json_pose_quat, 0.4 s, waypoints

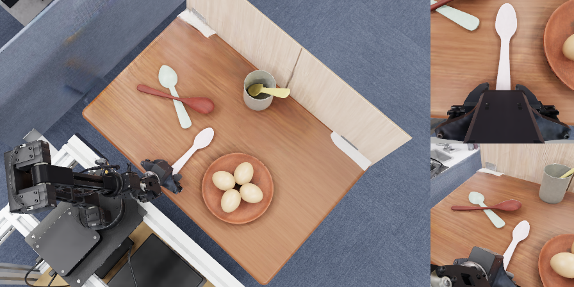R 149 -50 18, 47 2 -88, 3 -100 0, 33. Camera 51 -298 1210, 17 18 -97, 67 -74 -2
{"arm": {"position": [0.149, -0.050, 0.018], "rotation": [0.005, -0.970, -0.017, -0.242], "gripper": 0.033}}

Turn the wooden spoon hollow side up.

{"arm": {"position": [0.155, -0.051, 0.037], "rotation": [0.010, -0.969, -0.035, -0.246]}}
